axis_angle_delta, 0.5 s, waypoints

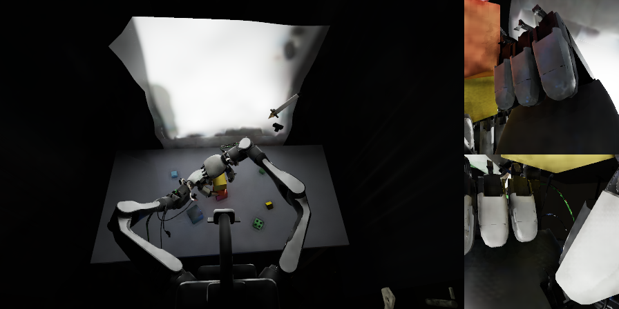R 428 20 164, -55 -8 -83, 13 -99 1, 75, tips 36 125 71, 41 25 78, 26 76 4, 40 74 -8, 53 73 -26. L 434 36 86, -22 -97 -7, 97 -22 -1, 51, tips 35 -111 73, 35 -35 76, 20 -73 12, 33 -72 -2, 47 -71 -15. Camera -119 -6 1283, 53 -3 -85, -6 -100 0

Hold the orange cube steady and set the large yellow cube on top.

right position: -2.4 -2.4 4.9; rotation: 0.18 0.20 -0.96 5.4; gripper: 7.7; thumb: -0.1 0.3 0.0; index: 0.0 -0.3 0.0
left position: 0.0 0.0 0.0; gripper: 8.8; thumb: -0.3 -1.6 0.1; index: -0.2 1.2 0.2
